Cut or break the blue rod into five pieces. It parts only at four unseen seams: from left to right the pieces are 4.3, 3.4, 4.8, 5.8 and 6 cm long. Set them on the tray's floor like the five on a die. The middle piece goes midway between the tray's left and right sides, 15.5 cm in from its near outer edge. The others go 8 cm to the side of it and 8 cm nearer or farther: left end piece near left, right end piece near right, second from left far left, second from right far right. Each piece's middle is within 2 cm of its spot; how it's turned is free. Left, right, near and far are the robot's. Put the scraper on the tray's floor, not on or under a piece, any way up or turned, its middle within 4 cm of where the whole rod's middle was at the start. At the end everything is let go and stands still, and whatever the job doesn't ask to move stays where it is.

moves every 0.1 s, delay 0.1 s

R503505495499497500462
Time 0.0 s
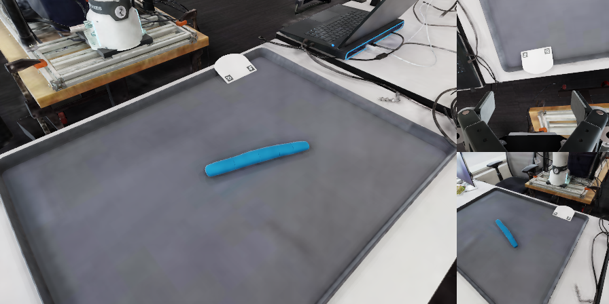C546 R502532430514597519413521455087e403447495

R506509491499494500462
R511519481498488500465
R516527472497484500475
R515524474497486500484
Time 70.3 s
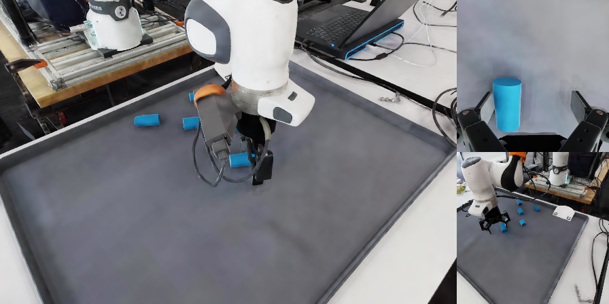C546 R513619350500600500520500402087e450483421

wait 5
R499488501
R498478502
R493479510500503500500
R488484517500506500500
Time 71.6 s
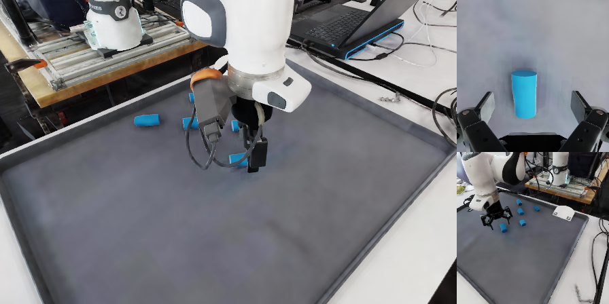C546 R511614355499600502514502401087e449478424

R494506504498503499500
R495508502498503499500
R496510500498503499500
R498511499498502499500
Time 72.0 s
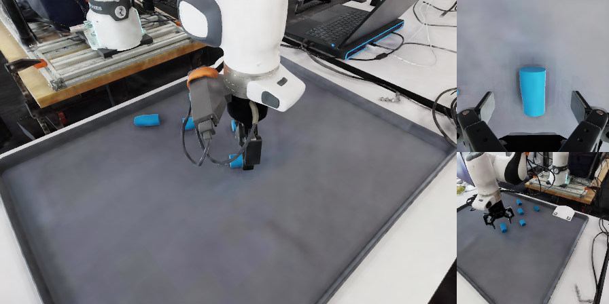C546 R509615356499600502513503401087e448477424

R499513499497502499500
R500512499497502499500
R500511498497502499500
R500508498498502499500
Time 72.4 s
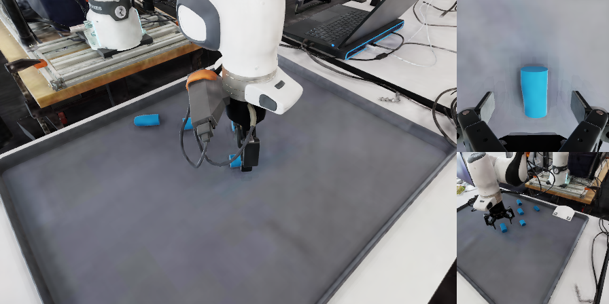C546 R509617357499600502512503401087e448478424

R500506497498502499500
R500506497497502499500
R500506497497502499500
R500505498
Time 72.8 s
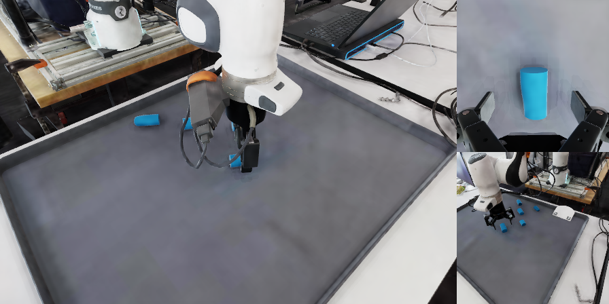C546 R509618357499600502511502401087e449478424

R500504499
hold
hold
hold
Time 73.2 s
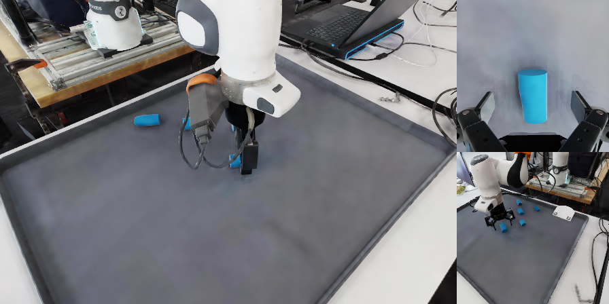C546 R509619357500600501510501401087e449479424

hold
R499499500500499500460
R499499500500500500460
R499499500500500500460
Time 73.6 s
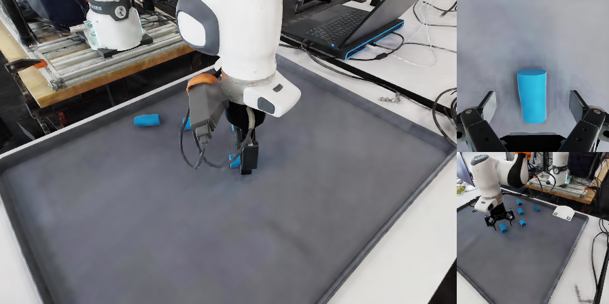C546 R509619356500600500510500401084e449479424

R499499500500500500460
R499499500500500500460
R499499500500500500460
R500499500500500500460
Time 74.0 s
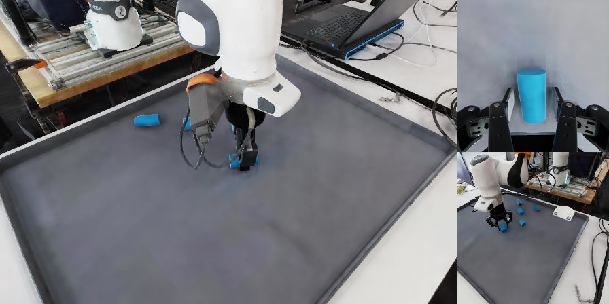C546 R509619356500600500510500401042e449479424

R500499500500500500462
R500499500500500500471
R500499500500500500478
R500499500500500500478
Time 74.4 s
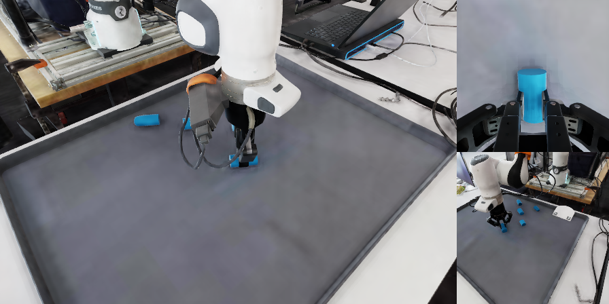C546 R509619356500600500510500401021e449478424

R500499500500500500478
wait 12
R499492501
R499484501
R499477501
R498473503
R498479505
R497487506
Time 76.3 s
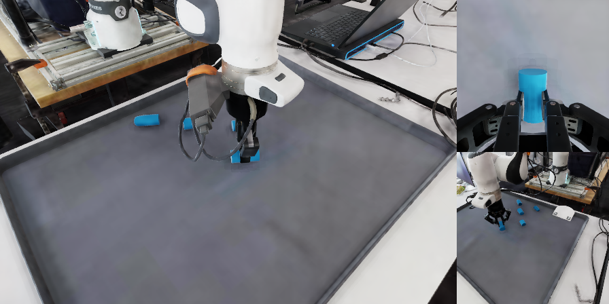C546 R509613355500600498511498401021e448476426

R498495507
R498500507503500500490
R498501506503500500490
R499501505503500500490
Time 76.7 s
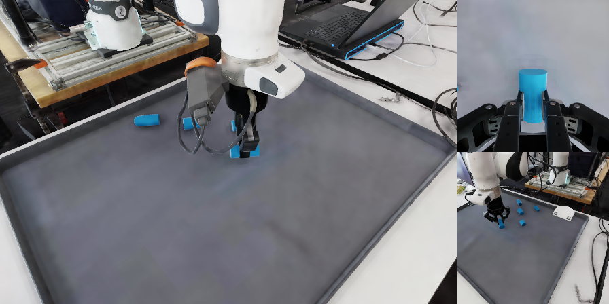C546 R509611355500600498511498401021e447474427

R500500504
R501500503
R502499502
R502499501
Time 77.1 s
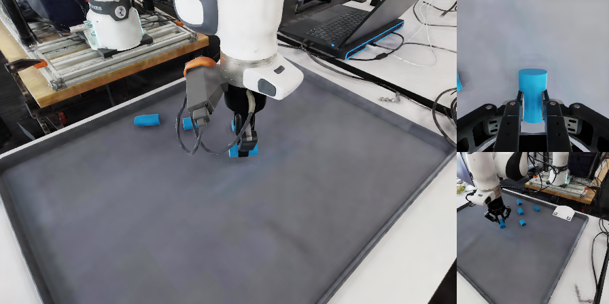C546 R508611356499600500510500401021e447474427

hold
hold
hold
hold
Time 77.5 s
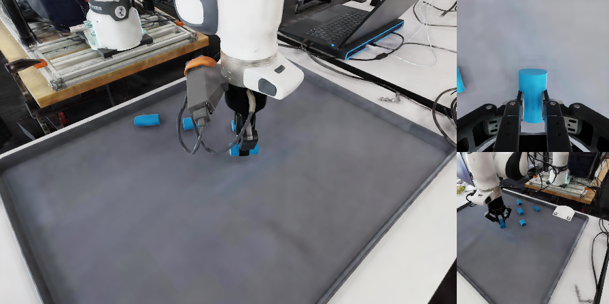C546 R509611357500600500510500401021e447474427

hold
hold
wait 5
R489497499
R478493500
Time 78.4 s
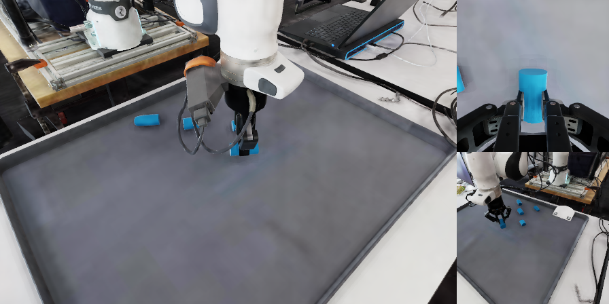C546 R509611357500600500511500401021e446474427

R464492502
R453492506
R452492509
R451494510
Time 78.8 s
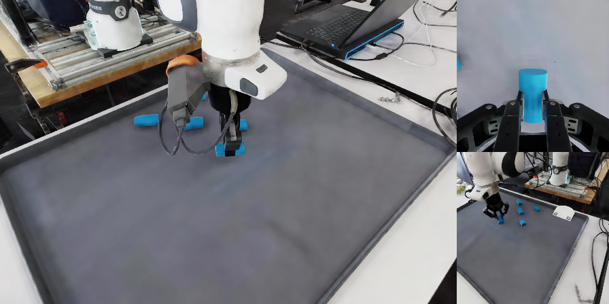C546 R500609355499600501511501401021e443471427

R453496511
R454499511
R468500510
R475506508
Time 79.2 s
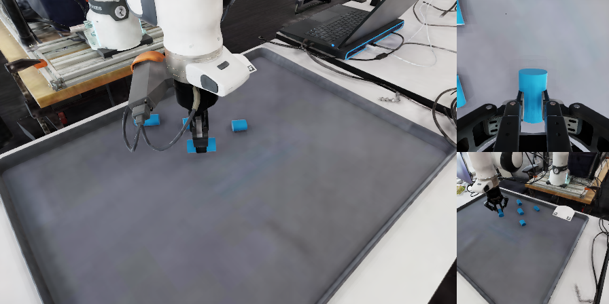C546 R486608356499600502510502401021e437467429

R481512507
R484515506
R485516505
R490512503
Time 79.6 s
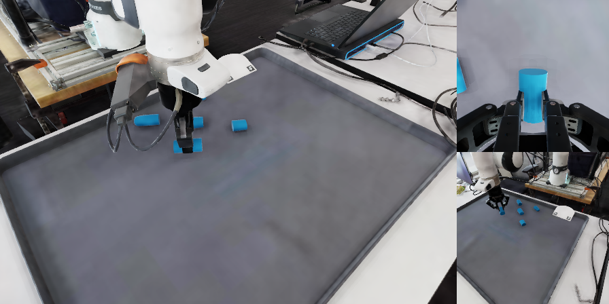C546 R479610358499600502510502401021e435466430

R495513501
R499514500
R500516500
R501517500
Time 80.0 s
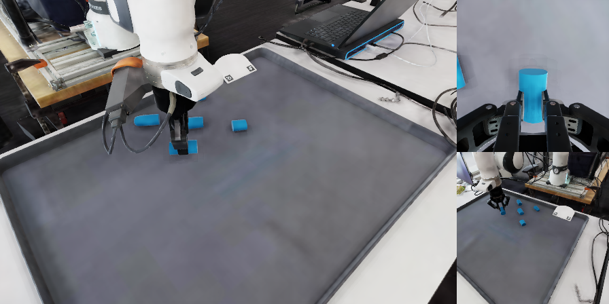C546 R477612359499600502510502401021e435466429

R500518499
R500517499
R501515498
R501511498
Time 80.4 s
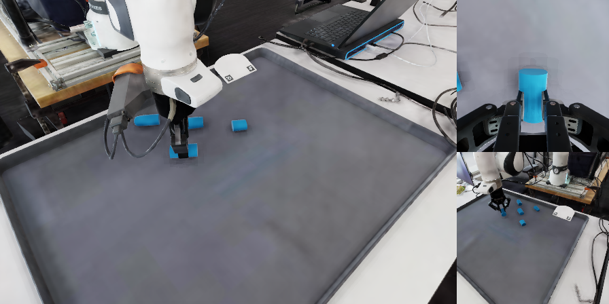C546 R477616359499600503510503401021e435467428

R502509498
R502507497
R502506497
R502506497
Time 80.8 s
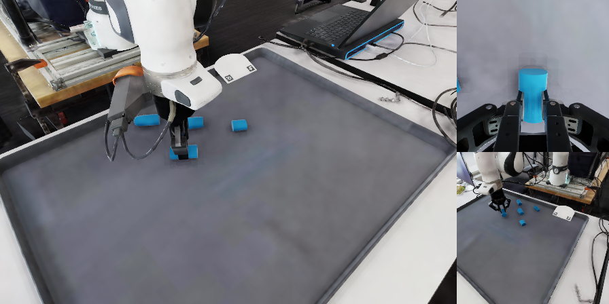C546 R477616359500600502510502401021e435468427

R501506499
R500505500
R499503501
hold
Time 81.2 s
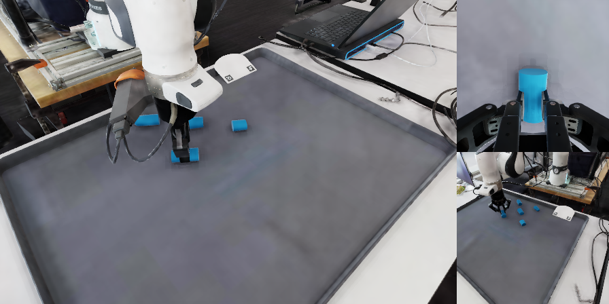C546 R478618359500600501511501401021e436469427

hold
hold
hold
hold
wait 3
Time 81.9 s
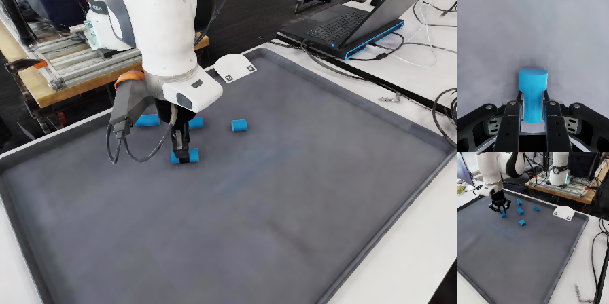C546 R477619359500600500511500401021e436469426

hold
hold
hold
hold
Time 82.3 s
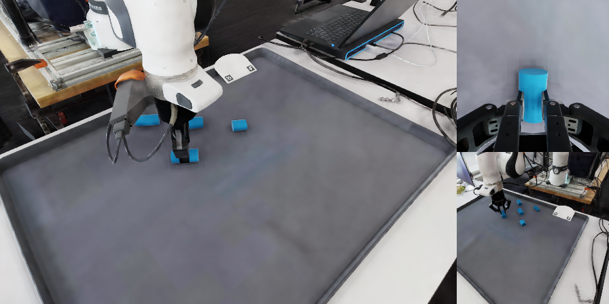C546 R477618359500600500511500401021e436469426

hold
hold
hold
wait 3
R500500500500500500521
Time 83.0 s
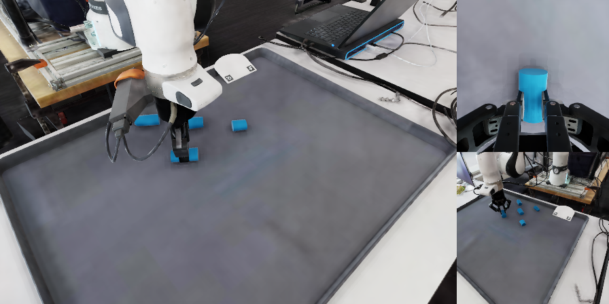C546 R477618359500600500511500401021e436469427

R500499500500500500521
R500488500500500500521
R500476500500500500513
R502466513499496503505
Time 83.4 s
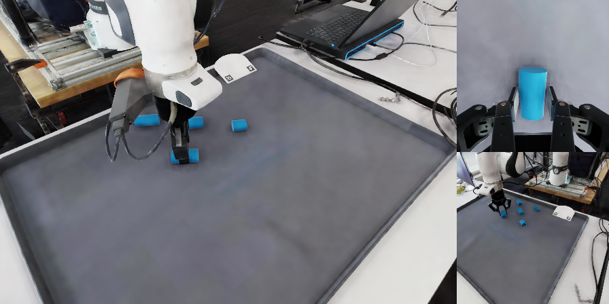C546 R477618359500600500511500401036e436468427

R504459527499492505500
R506468542499488508500
R507479551498486509500
R505490551498487509500
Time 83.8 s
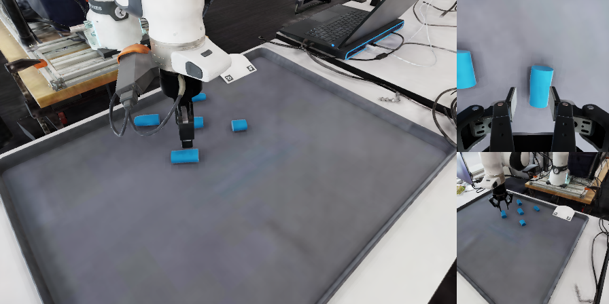C546 R480608364496600497519497402041e436462435

R503496550498487509500
R501498548497486510500
R501498542497487509500
R502497543496487509500
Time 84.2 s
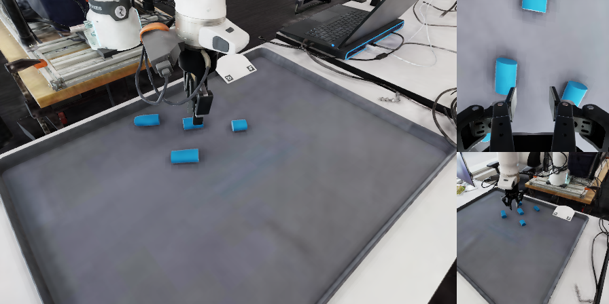C546 R483606379488599492534497406041e438457444

R503496543496486509500
R502496541496487509500
R503496542496488509500
R503495542496488508500
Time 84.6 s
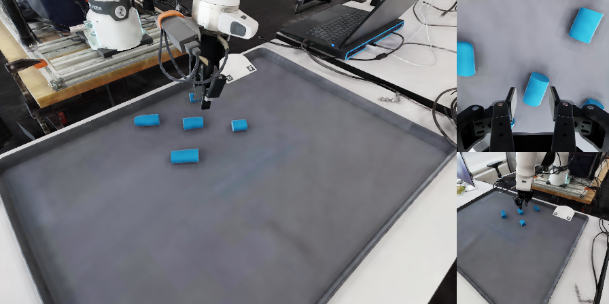C546 R485606393481597486548497412041e439455450

R504495543496488507500
R505495545495490505500
R505495545495491503500
R505495545494492502500
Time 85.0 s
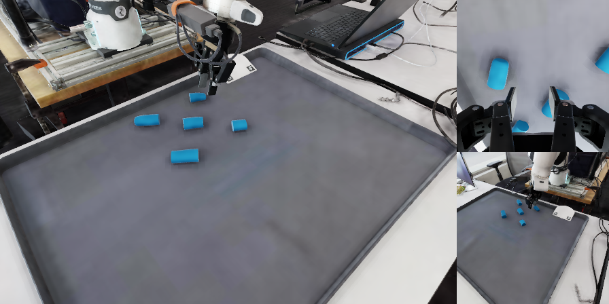C546 R488606407478595479558496419041e440453456

R506495545494494499500
R507495545494496497500
R508495545494496495500
R509495545494497492500
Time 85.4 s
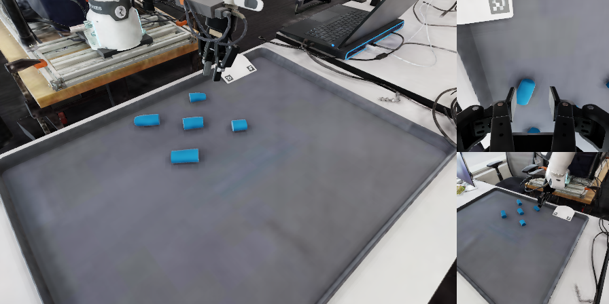C546 R490606421480594472564491423041e439451462

R510496546494498490500
R510496546494499489500
R511496546495500489500
R512496546495500489500
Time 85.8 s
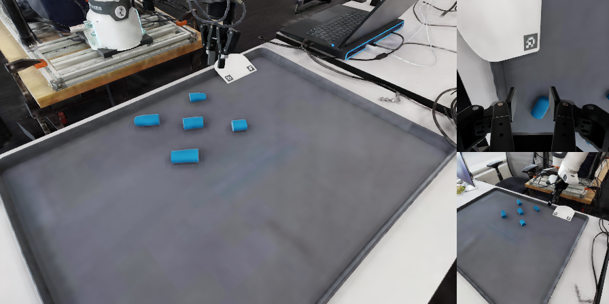C546 R493606435489593466564480426041e437449468

R513495546495500489500
R513496543495499489500
R512496539495499490500
R511497532496499491500
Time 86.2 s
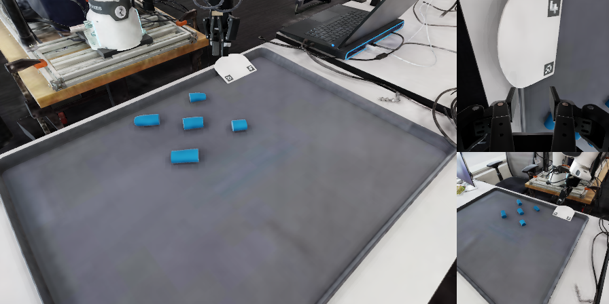C546 R496605449500592461562470428041e436448473

R510497526496500493500
R509498519496500494500
R507498511497500496500
R507501505497500497500
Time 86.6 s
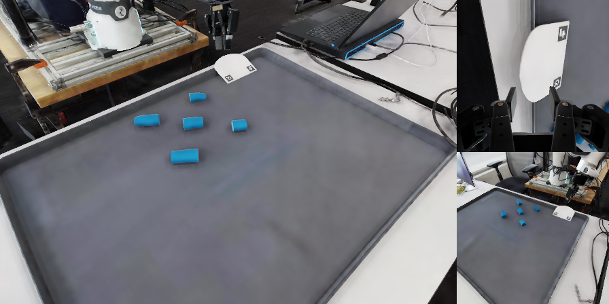C546 R498605458507591459560463429041e436448476

R507504502497500498500
R507506502497500498500
R507509503
R508511504498500499500
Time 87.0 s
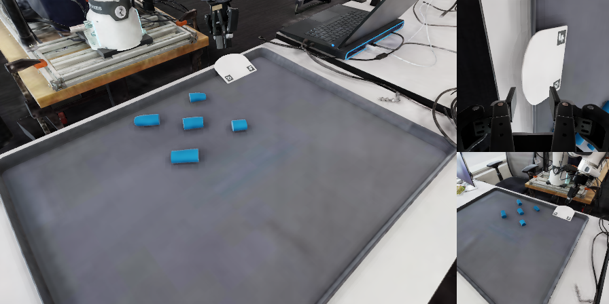C546 R498605459510590457559460430041e436448477

R509513504
R511511504
R512509503
R512507502
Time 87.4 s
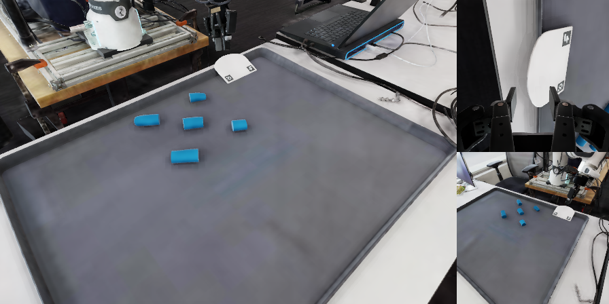C546 R497607460511589456558459430041e439448475

R512505501
R511504501
R511504500
R509504501
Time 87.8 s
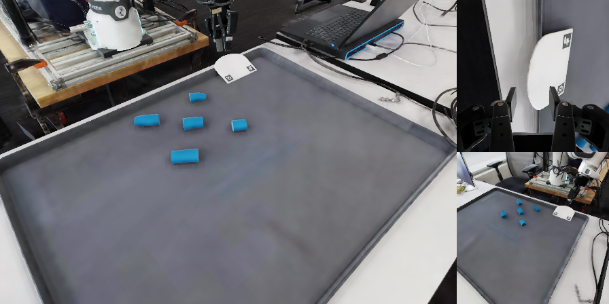C546 R499608460511589456558459430041e440449475

R506504501
R503503501
hold
hold
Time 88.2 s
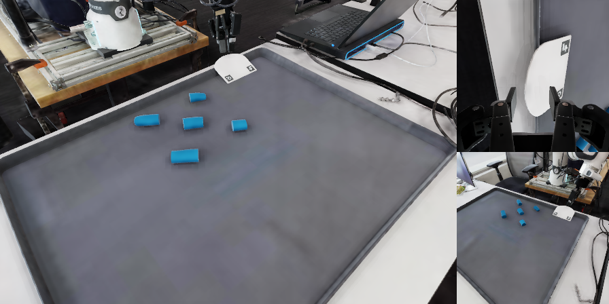C546 R501609461510589456559459430041e443450473

R499498499
R499498499
R499498499
R499498499
R499498499
R499498499
R499498499
R499498499
R499498499
R499498499
R498498499
R498499500
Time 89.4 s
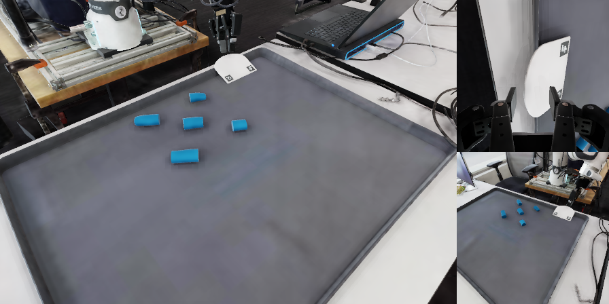C546 R501609461511589456558458430041e443450473

R497500500
R498500500
hold
hold
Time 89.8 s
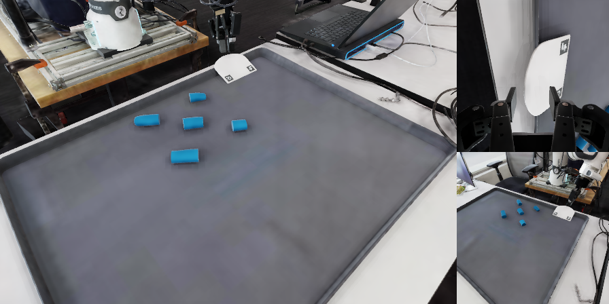C546 R500609460510589455559458431041e442450474

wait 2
R500505499
R501508497
R501511495
R501511496
R501513496
